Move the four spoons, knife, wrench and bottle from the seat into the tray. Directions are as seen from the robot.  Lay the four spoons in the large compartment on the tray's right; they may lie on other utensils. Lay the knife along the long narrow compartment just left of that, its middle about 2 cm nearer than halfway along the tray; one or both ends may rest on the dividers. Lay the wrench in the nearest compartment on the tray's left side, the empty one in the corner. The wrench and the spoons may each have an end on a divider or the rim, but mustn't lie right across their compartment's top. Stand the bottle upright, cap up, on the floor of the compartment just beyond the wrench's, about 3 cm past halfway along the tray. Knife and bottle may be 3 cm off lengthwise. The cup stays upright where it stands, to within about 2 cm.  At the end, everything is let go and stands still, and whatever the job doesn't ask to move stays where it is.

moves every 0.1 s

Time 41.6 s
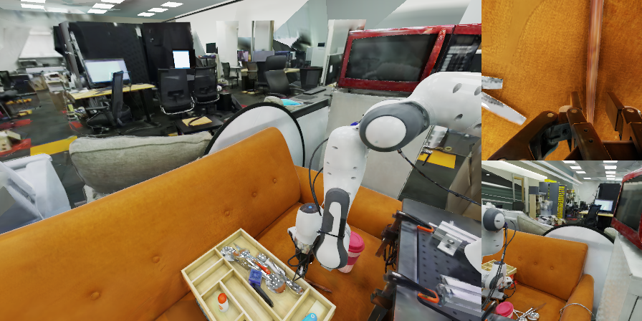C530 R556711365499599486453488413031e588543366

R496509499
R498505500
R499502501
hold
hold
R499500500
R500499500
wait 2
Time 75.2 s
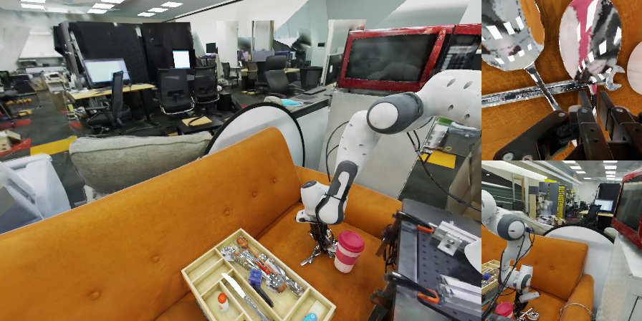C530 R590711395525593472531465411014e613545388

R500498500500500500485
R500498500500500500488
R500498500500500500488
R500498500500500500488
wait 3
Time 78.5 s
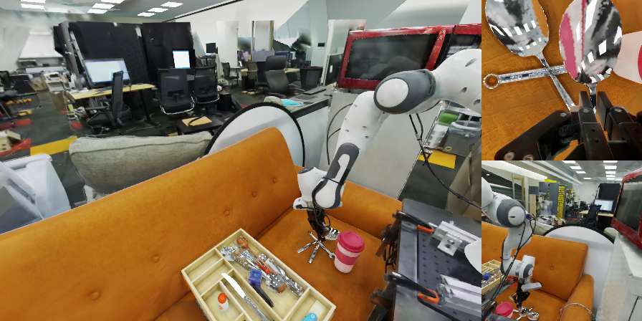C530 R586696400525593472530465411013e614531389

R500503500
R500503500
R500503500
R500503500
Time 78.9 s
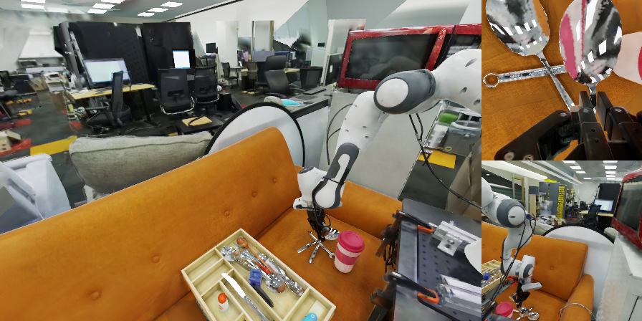C530 R586696400525593472531465411013e614531389

R500503500
R500502500
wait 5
R498492502501502500490
R495485504501504500490
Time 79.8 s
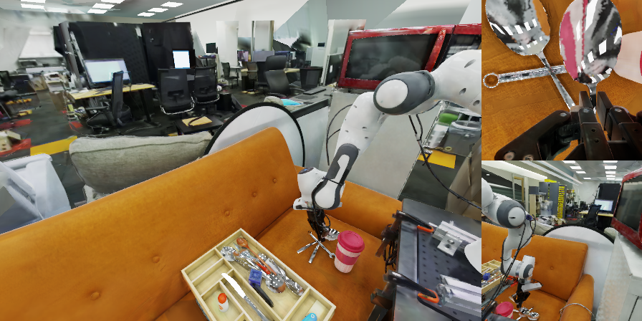C530 R586696400525593472530465411013e614531389

R486462506502511500490
R478441507502517500490
R467420500503527499490
R462406490503534499490
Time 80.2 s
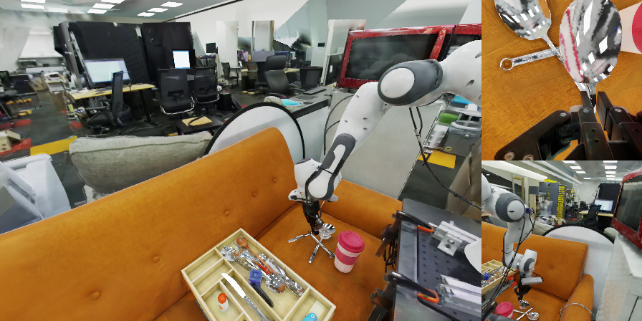C530 R576685403518594470515467407013e614523387

R458404475504541498490
R457408463504545497490
R456419451504548496490
R454429445505550495490
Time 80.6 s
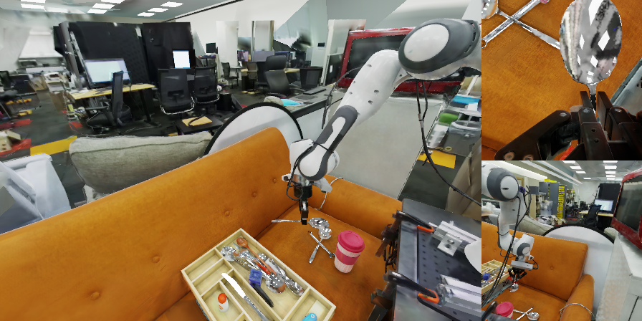C530 R558661395505594467473469409013e614505381

R451442440506551494490
R450451436507552494490
R448463430507551494490
R446473425506550494490
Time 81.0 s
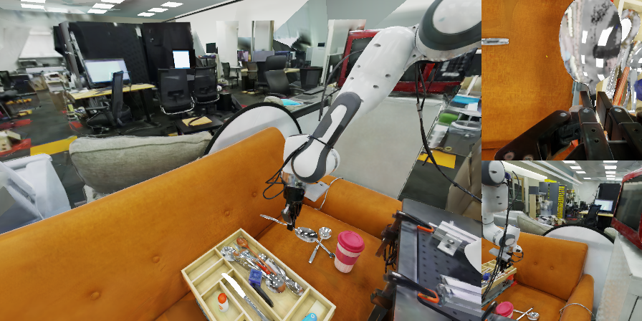C530 R539649375493595471431474432013e606495368

R447489421505546494490
R448503421505543494490
R459525439504536495490
R468543456504529496490
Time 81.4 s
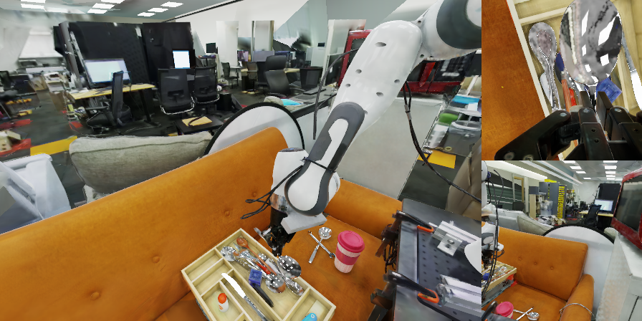C530 R523648351489596476411480460013e595494353

R480555482503520497490
R489561502502513499490
R495556514502509500490
R497549517502506501490
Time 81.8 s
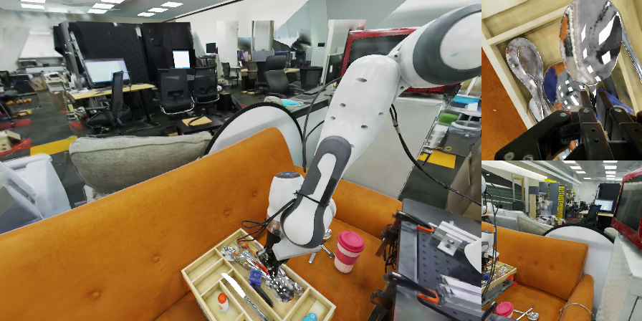C530 R520665344489597479405483472013e585507349

R497538514501505501490
R495529510501503501490
R495519509501502501490
R496514509
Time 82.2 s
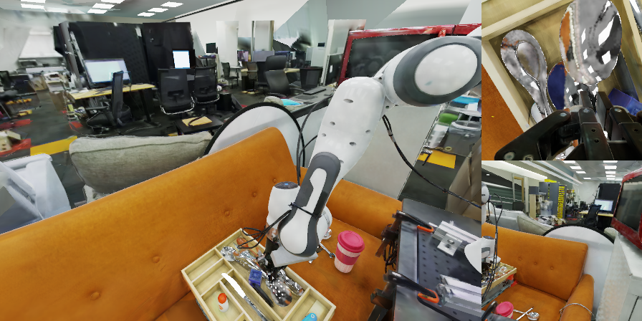C530 R520674346489597479405483475013e583515351

R497509508
R498507508
R499504507
R499503507
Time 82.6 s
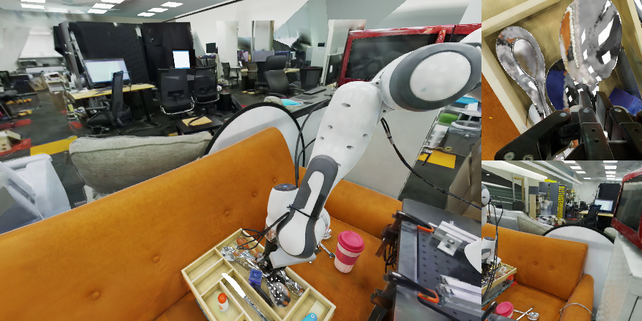C530 R519676346489597479405483475013e582517351

R500502507502501501514
R500501507502501501512
R501501507502501501511
R501501506
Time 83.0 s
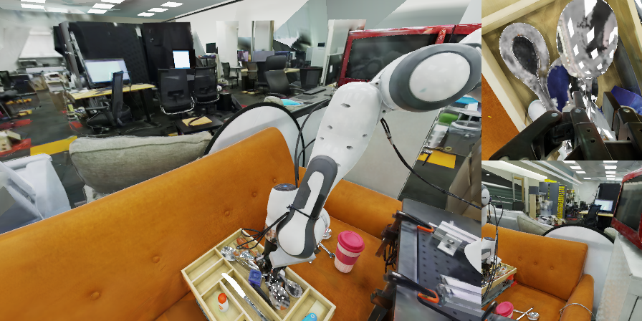C530 R519676347488597479405483475024e582517351

R501501505
R502501503
R502501501
hold
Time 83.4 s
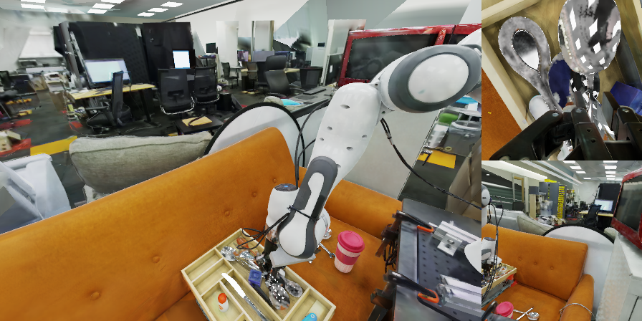C530 R519677348487597481405483475024e582518351

hold
hold
R501498500
R501498500
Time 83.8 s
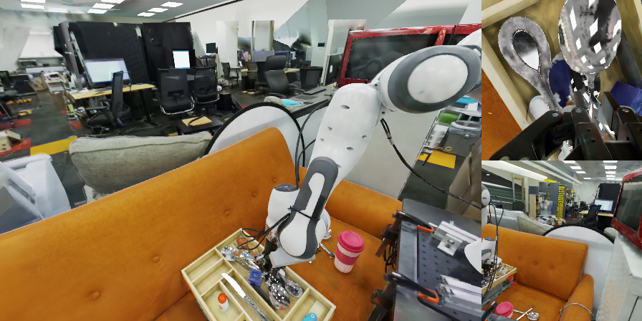C530 R519677348487597481405483476024e582518352

R501498499
R501498499
R501498499
R501498499
R500498499
R500498499
R500498499
R500498499
R500498499
R500498499
R500498499
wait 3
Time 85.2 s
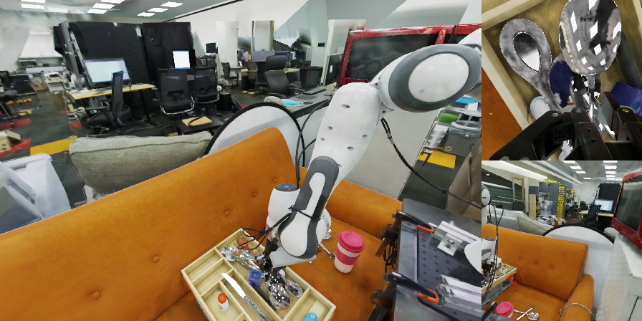C530 R519676348487597481405483476024e582517352

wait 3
R500493500
R500486500
R505470505500492500500
R510456509501484500500
R529455524502470500500
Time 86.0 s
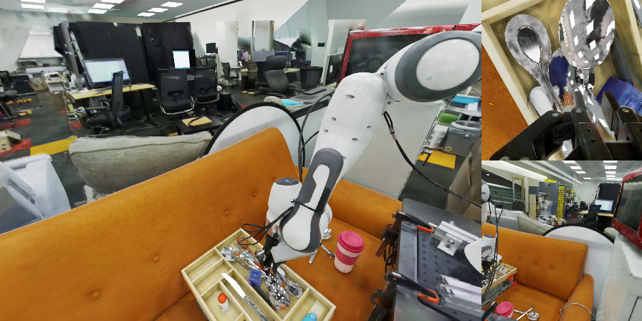C530 R519670349488597481407482468024e585512353

R547459537502459500500
R560475546502451500500
R565489549502447500500
R562502546501445501500
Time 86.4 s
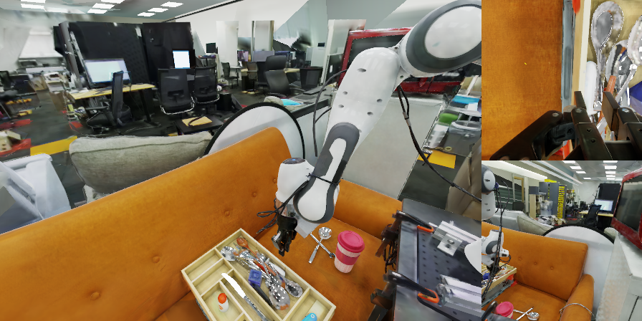C530 R535662364496598481431484430024e594502361

R556511541501444501500
R550516538501443502505
R546520538501443502505
R544526539501443503506
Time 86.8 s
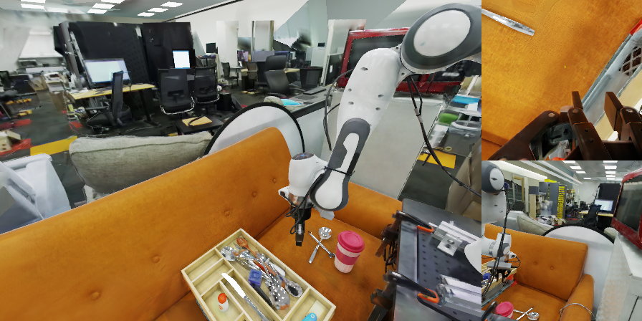C530 R551665375503599483479484404029e602502370

R544531541500443503500
R545537542499443503500
R545541545499443503500
R546550549499444504500
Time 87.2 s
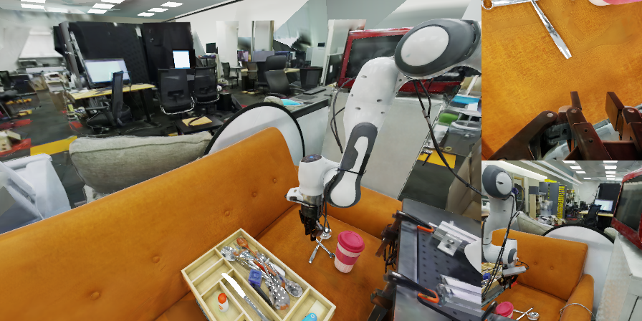C530 R565671384509599486528484405031e607506377

R546558552499444504500
R541565548499455504500
R536571543499465504500
R521564530499478503500
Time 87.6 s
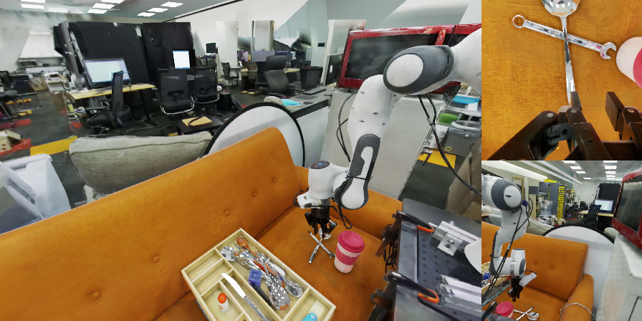C530 R582686397512599488569483429031e614518386

R509555521500487502500
R498539514501492502500
R493525512502494502500
R493516512502495501500
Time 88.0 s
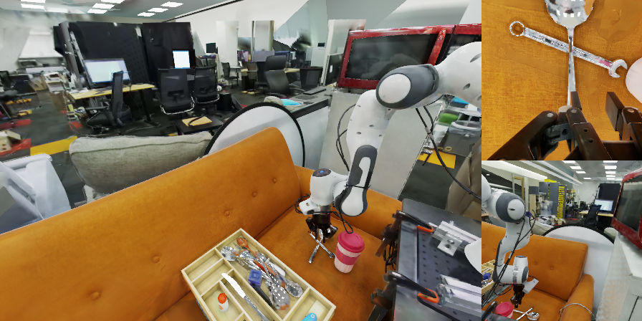C530 R584695399511599488573483433031e615527389

R495512512502495501500
R496510511502495500500
R496511509501495500500
R498510507501496500500
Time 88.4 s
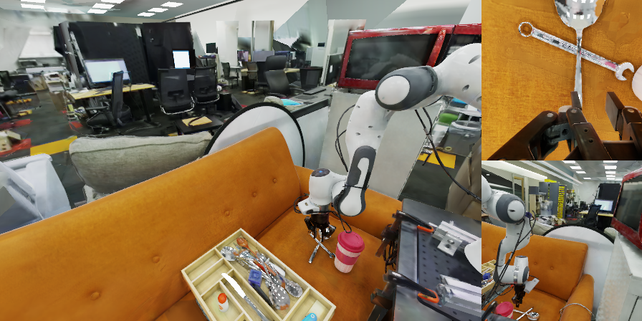C530 R583696400511599489575485435031e615528389

R499509505
R501506503
R501503501
hold
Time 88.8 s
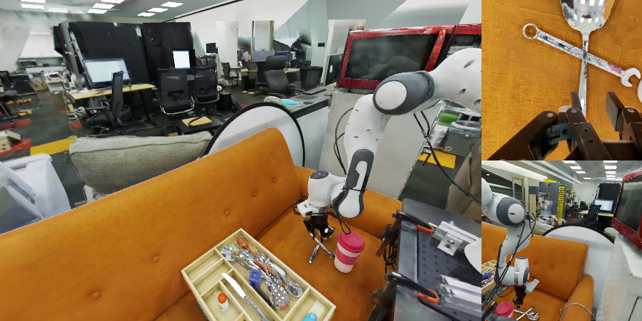C530 R583698401511599490576485437031e614531388

R500498500
R500497500
R500497499
R500497499
R500497499
R500497499
R500497499
R500497499
R500497499
R500497499
R501497499
R501498498
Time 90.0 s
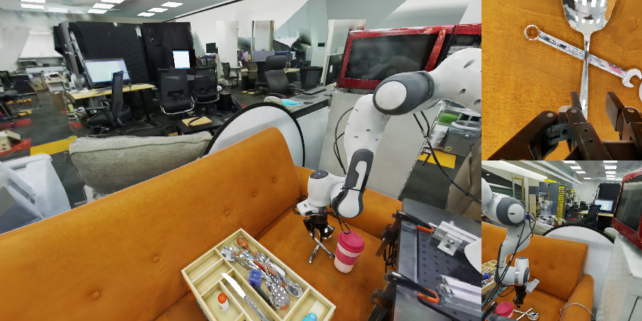C530 R583698402511599490576485436031e614531388

R501498497
R501499497
R501499498
hold
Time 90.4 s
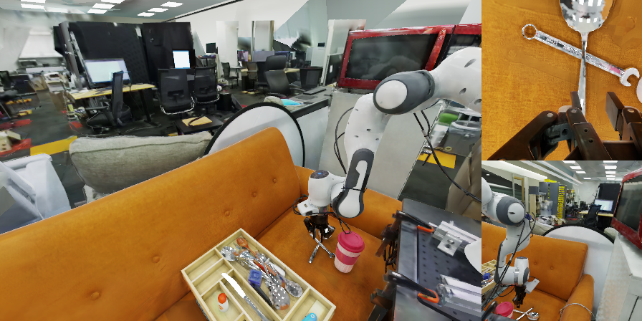C530 R583698401511599490576485436031e614530388

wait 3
R499507500
R500514499
R501527498
R502540497
R501544498
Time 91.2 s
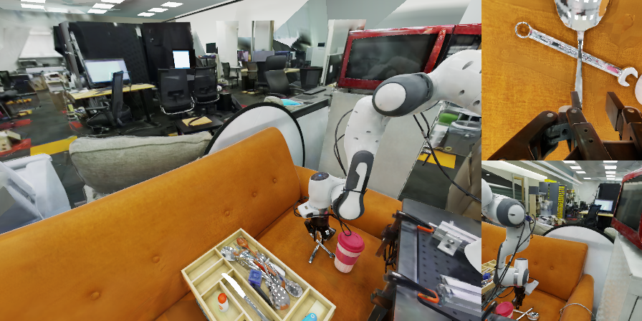C530 R584699400512599489575484436031e614532388

R500544501
R499537503
R498530505
R497523506
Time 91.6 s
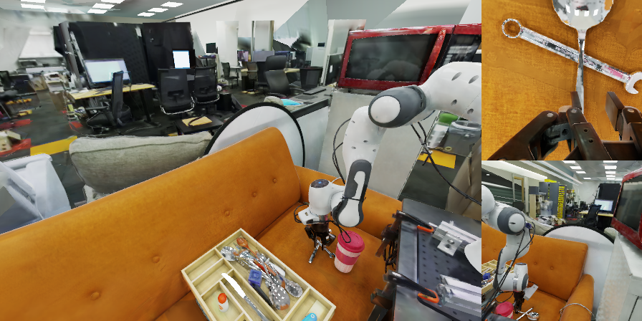C530 R585708398512599488575483436031e613540388

R497519507
R497516506
R498514506
R499513505
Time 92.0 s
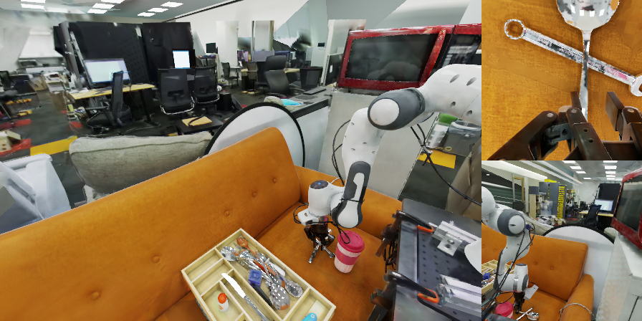C530 R584709399512599488575484436031e613541388

R499513505
R499513504
R499512503
R499509502
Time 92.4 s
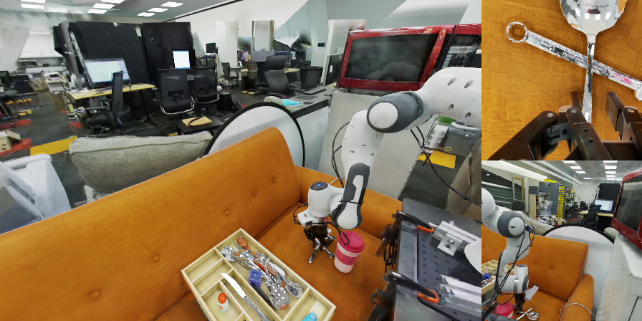C530 R584711399511599489576484436031e613543388

R499505501
R499502501
hold
R500497501
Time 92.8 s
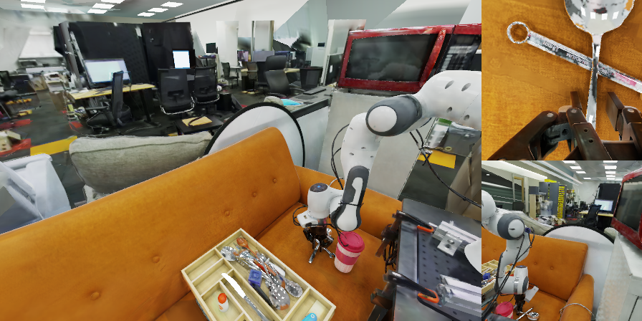C530 R584713400511599490576485436031e613545387

R501497500
R501497499
R501497499
R501497499
R501497499
R501497499
R501497499
R501497499
R501497499
R501497499
R501498499
R501498499
R501499499
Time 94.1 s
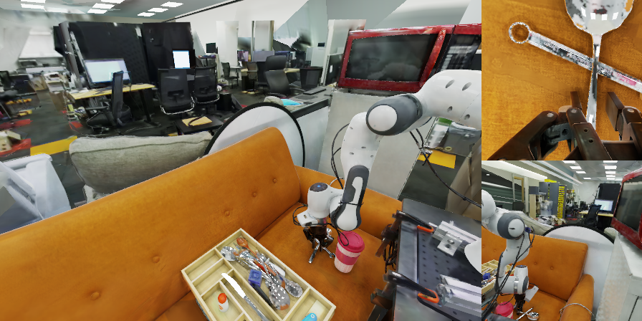C530 R584712400511599490576485436031e613545387

hold
hold
hold
R501500500500500500468
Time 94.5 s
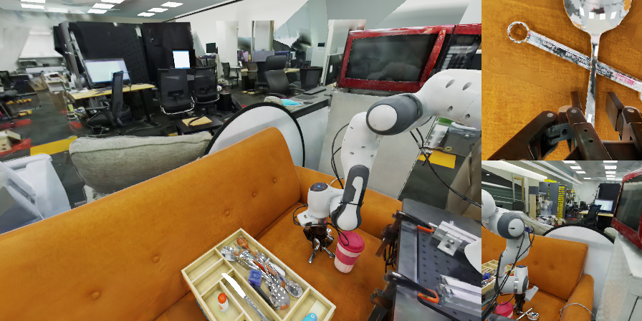C530 R584712400511599490576485436030e613544387

R500500500500500500468
R500500500500500500472
R500500501500500500483
R500500500500500500490
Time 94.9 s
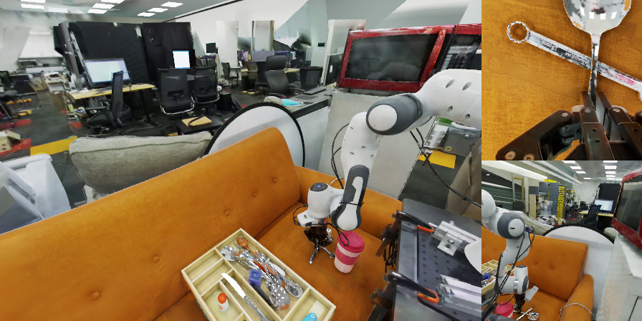C530 R584712400511599490576485436010e613544388

R500500500500500500490
R500500500500500500490
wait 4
R500498501
R500496501
R499489502
R499482502
R498474502
R497467502
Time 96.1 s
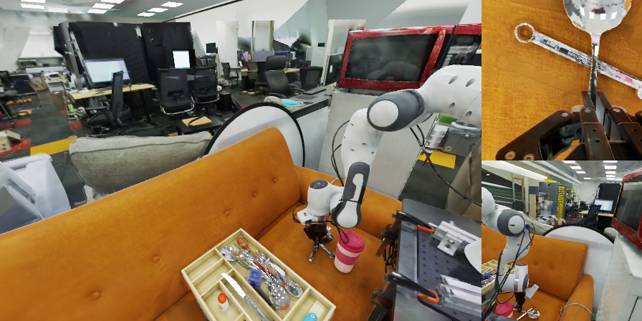C530 R584709401511599490576485437010e612542388

R497466501
R498467500
R499473498
R500478497
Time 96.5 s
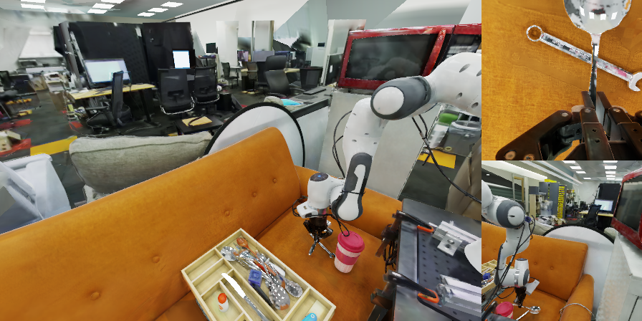C530 R582700402511599491576486437010e613533388

R500485496
R500489496
R499494497
R499496497
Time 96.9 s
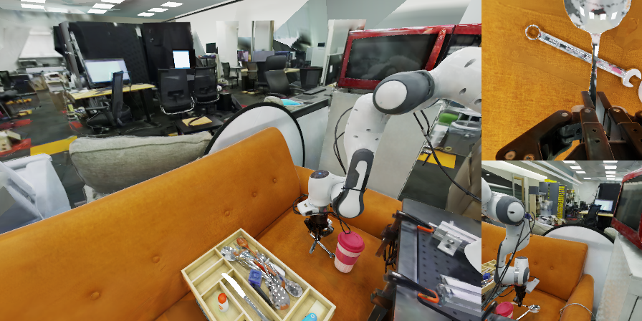C530 R583697402511599491576486437010e613530388

R499497498
R498498498
R498498499
R498498499
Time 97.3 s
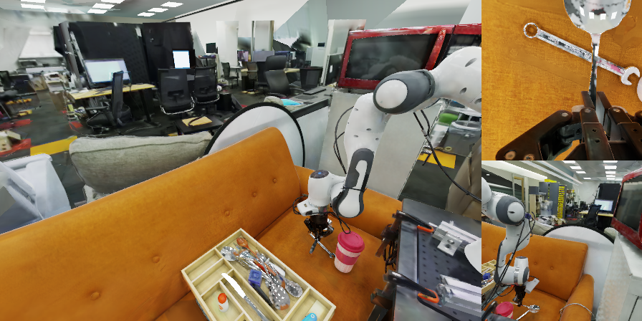C530 R583697401511599490576485436010e613530388

R499498500
hold
hold
hold
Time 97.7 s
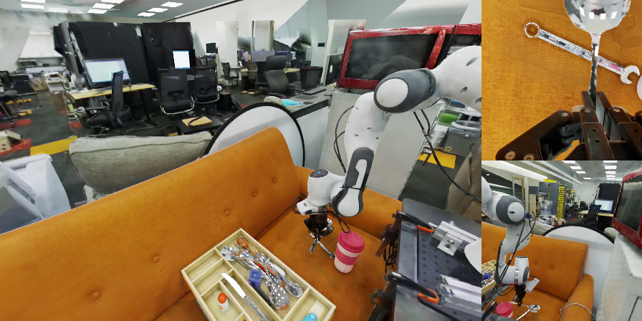C530 R582697401511599489575485436010e614529388

hold
R499493501500502500490
R498484501500505500490
R491462501501515500490
R486442500501525499490
R475425492501538498490
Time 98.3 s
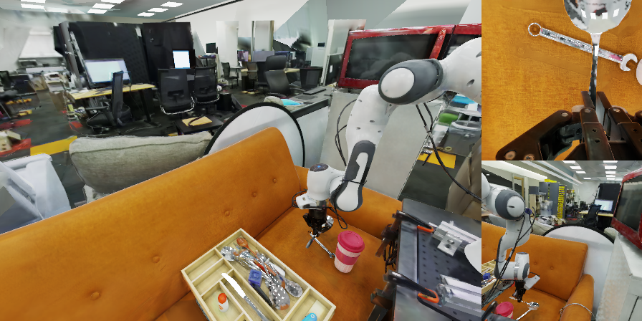C530 R579688402509599488566486426010e615522388

R467414485500547498490
R459417475500553497490
R456424468500556497490
R454438463500558497490
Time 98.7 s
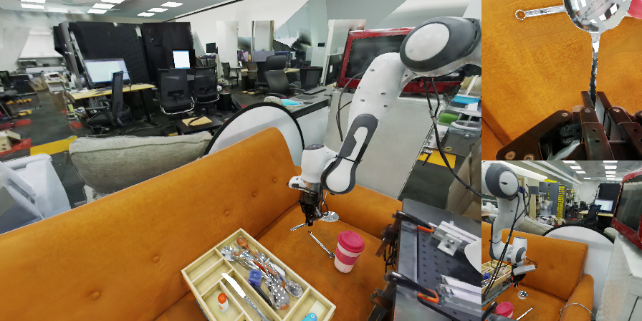C530 R565665397502599485522485404010e615504381

R451449461501558497490
R446461459500559497490
R442468459501559497490
R435476454501560498490
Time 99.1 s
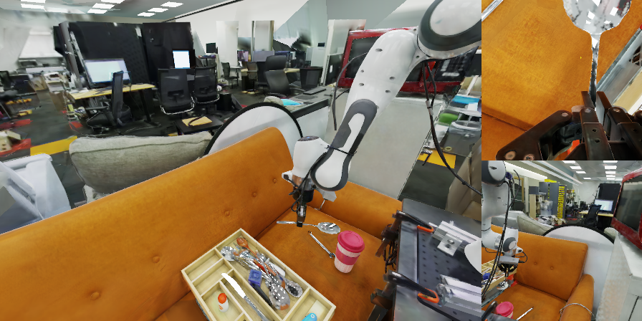C530 R552654386498599484473484405010e610494371

R430483450502560498490
R425495445502559499490
R421506443503557499490
R426523453503549500490
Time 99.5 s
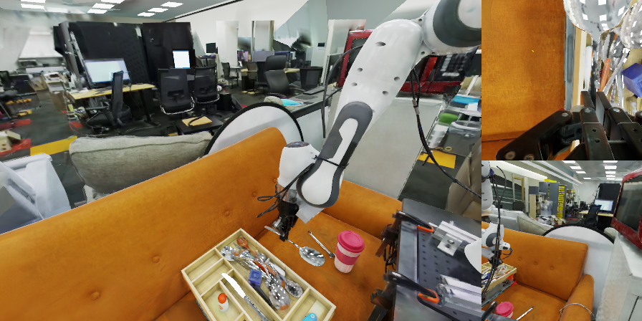C530 R530649364492599486422485440010e596493355

R432539463503542500490
R450553483502528501490
R464563500502518501490
R478562513502511502490
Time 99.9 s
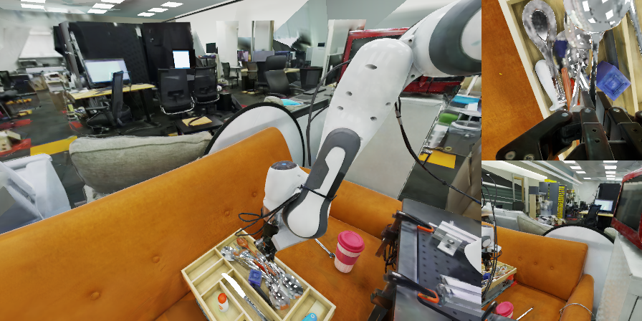C530 R518657353491599489409487460010e586500345

R485557519503508502490
R487547517503506503490
R487539513502505503490
R486529510502504503490
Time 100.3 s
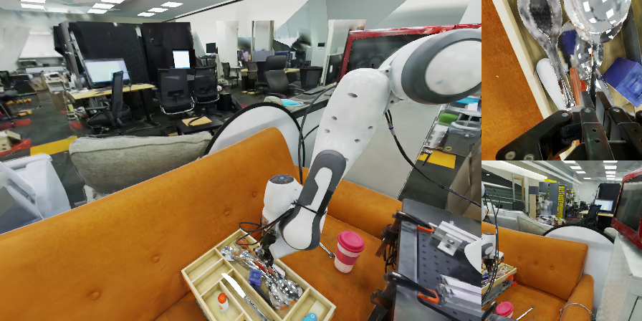C530 R518670355491599490408487463010e582511347

R487524509502504503490
R488519509502503503490
R489516509502503502490
R490513508502503502490
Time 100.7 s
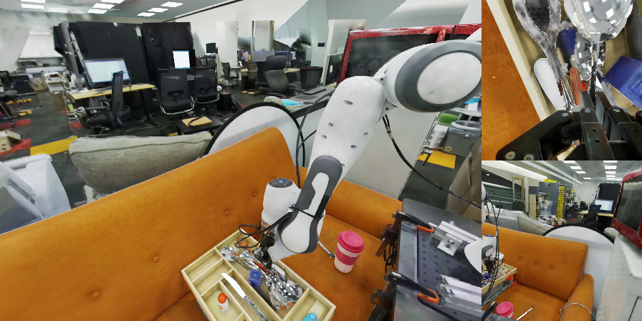C530 R517673356490599490408487463010e581515347

R490512508502503502490
R491511508502503502514
R492511507502503502514
R493510506502503502514
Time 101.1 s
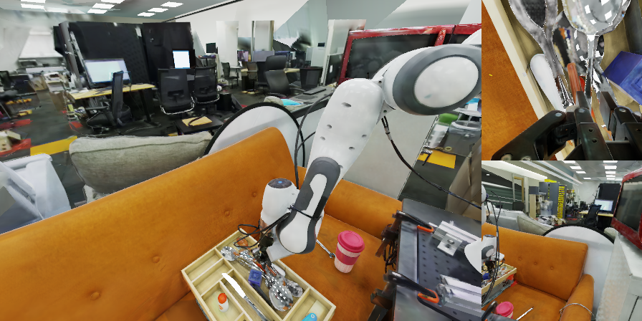C530 R516674357489599490408486464022e581516348

R495508504
R497505502
R498502500
hold
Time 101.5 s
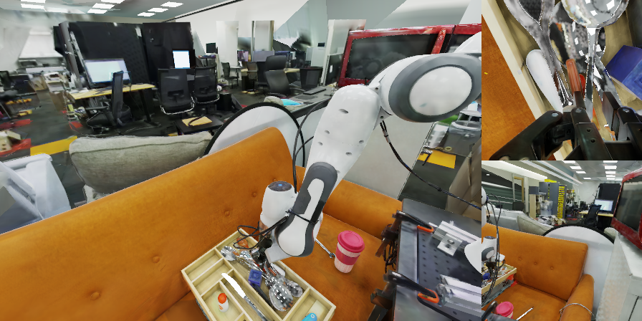C530 R515677358488599492407486466024e580519347

R500498499
R501497499
R502498500
R502498500
R502498500
R502498500
R502498499
R502498499
R502498499
R502498499
R502498499
R502498499
R502498499
R502498499
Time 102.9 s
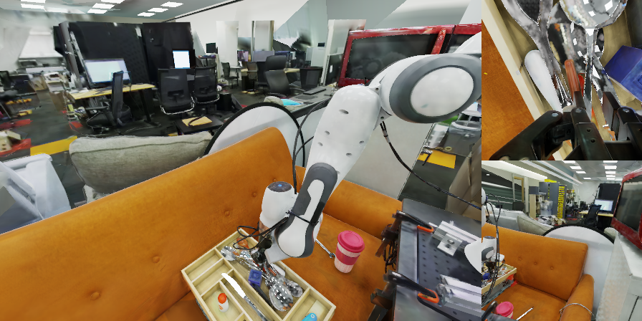C530 R515677358488599492407486466024e580519347

R501498500
hold
hold
hold
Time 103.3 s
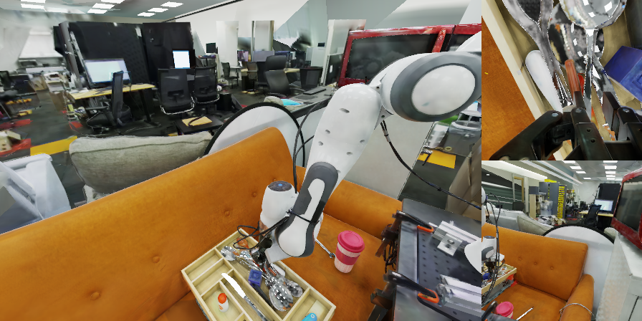C530 R515676358488599492407486466024e580518347

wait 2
R500493500
R500486500
R505472504
R511460508500499499500
R531462524500499497500
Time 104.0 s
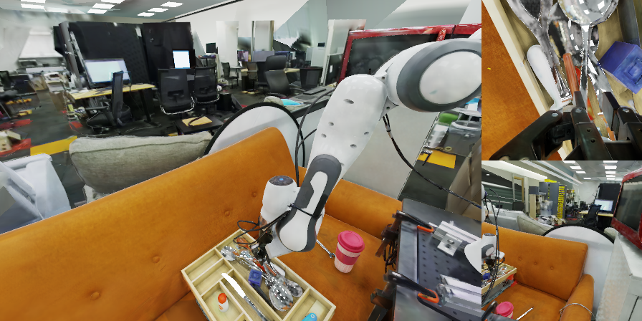C530 R515671359487599493407485466024e581514347

R549469537500498496500
R566488549500496495500
R574504555500494494500
R575518555500493494500
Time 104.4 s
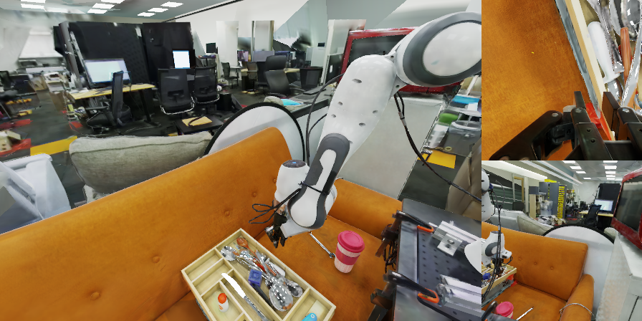C530 R533666374492599493406490467024e588505355

R571526554501493495500
R565532552501492496506
R560538552502492497506
R558545552502492497506
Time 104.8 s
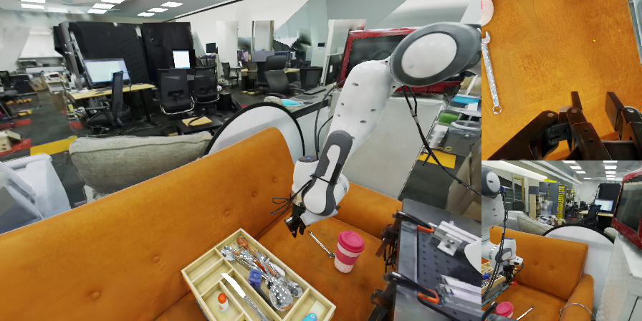C530 R555672390499600494407496464031e595508366

R556549553503492497500
R554553554503493498500
R551556556502493499500
R546556553502493500500
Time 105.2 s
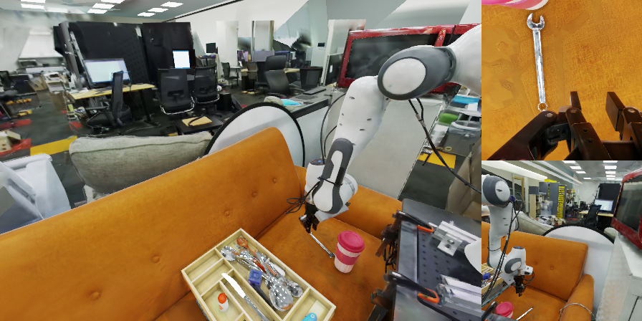C530 R573682402503600495408501462032e599515374

R542556551502494501500
R529548540501494501500
R517540530501495502500
R503529519501495502500
